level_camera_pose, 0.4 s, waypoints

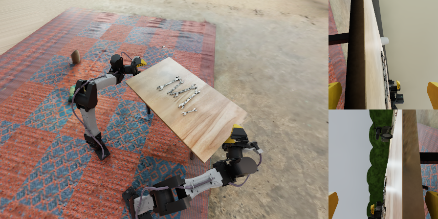R 325 590 254, 12 -4 99, 9 100 3, 94. L -121 595 689, 100 -2 -2, -2 -99 -12, 94. Camera 909, 0 84 54, 100 0 0
R581647313512496599509600503094 L470649422600498498498401488094

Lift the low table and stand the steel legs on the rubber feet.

R583658314512500599500600500094 L471659424600501498501400498094
